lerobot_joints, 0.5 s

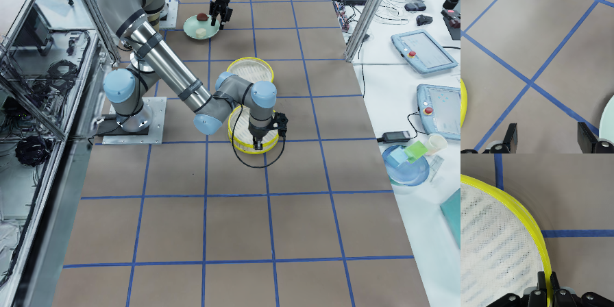R joints 57 -73 114 -132 -90 -32, 510 -544 65, 0 0 -100, 0 -100 0, 7. L joints -91 -93 -124 -69 61 146, 356 102 121, -26 -47 -84, -63 74 -22, 62. Camera 403 -1102 1009, 0 48 -87, 100 -2 -1
{"right_j1.pos": 57.2, "right_j2.pos": -73.3, "right_j3.pos": 113.8, "right_j4.pos": -132.0, "right_j5.pos": -89.7, "right_j6.pos": -32.4, "right_grip.pos": 9, "left_j1.pos": -91.5, "left_j2.pos": -92.7, "left_j3.pos": -124.2, "left_j4.pos": -69.2, "left_j5.pos": 61.1, "left_j6.pos": 146.1, "left_grip.pos": 71}

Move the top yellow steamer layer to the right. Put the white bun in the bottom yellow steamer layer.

{"right_j1.pos": 57.2, "right_j2.pos": -73.3, "right_j3.pos": 113.8, "right_j4.pos": -132.0, "right_j5.pos": -89.7, "right_j6.pos": -32.4, "right_grip.pos": 0, "left_j1.pos": -64.0, "left_j2.pos": -84.5, "left_j3.pos": -139.6, "left_j4.pos": -80.5, "left_j5.pos": 62.2, "left_j6.pos": 175.7, "left_grip.pos": 71}
